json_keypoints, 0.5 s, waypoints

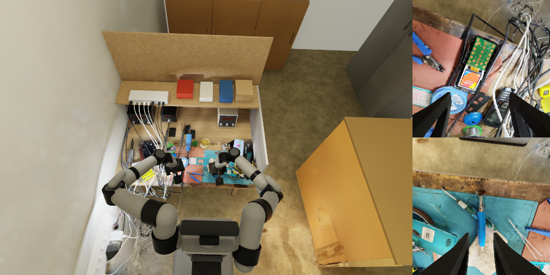R 402 -51 80, -9 -1 -100, -13 99 0, 25. L 390 197 115, -1 0 -100, -36 93 1, 60. Camera -110 21 1369, 51 0 -86, 5 -100 3
{"right": {"points": [412.5, -50.0, 199.8, 405.1, -73.7, 80.3, 399.3, -29.2, 80.3]}, "left": {"points": [392.0, 196.6, 235.0, 375.9, 234.0, 115.3, 404.6, 159.7, 114.7]}}

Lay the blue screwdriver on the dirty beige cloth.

{"right": {"points": [414.9, -48.2, 202.6, 407.9, -71.7, 82.9, 402.5, -26.3, 83.0]}, "left": {"points": [423.4, 192.9, 203.8, 422.6, 232.3, 83.5, 422.0, 152.0, 84.0]}}
